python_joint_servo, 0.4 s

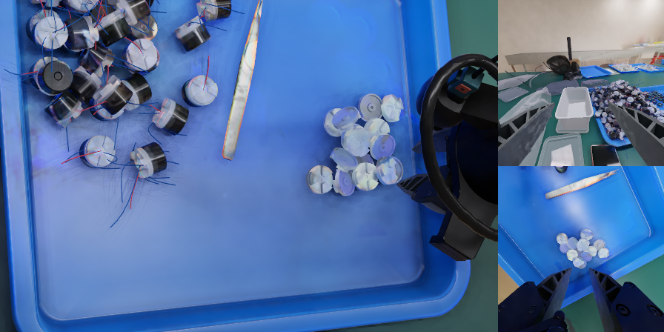R joints -2 -16 -44 -125 62 54 -2, 218 -250 42, 0 1 -100, 86 -51 -1, 27. L joints 137 -66 -92 -135 -19 11 9, 360 208 197, 96 -10 -26, -11 -99 -2, 83. Camera 157 207 726, 8 -43 -90, -3 -90 43
right.servo_j([-0.041, -0.277, -0.768, -2.181, 1.081, 0.939, -0.038])
right.gripper.move(0.027)
left.servo_j([2.389, -1.144, -1.604, -2.351, -0.333, 0.192, 0.162])
left.gripper.move(0.083)

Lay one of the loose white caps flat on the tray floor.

right.servo_j([-0.079, -0.317, -0.773, -2.139, 1.098, 0.894, -0.068])
